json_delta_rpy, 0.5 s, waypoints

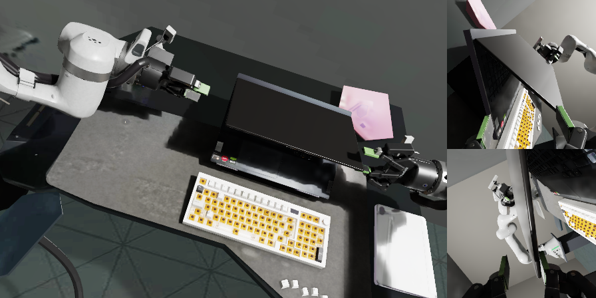R 535 -412 241, 2 100 -8, -29 -8 -95, 45. L 620 -3 199, 4 -98 -19, -45 -19 87, 88. Camera 0 3 864, 58 -10 -81, 17 -95 25

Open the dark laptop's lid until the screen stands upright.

{"right": {"position": {"x": 45.9, "y": -1.7, "z": 70.5}, "rotation": {"roll": 5.1, "pitch": 21.2, "yaw": -1.5}}, "left": {"position": {"x": 0.0, "y": -0.1, "z": -0.1}, "rotation": {"roll": -0.1, "pitch": 0.0, "yaw": 0.0}}}
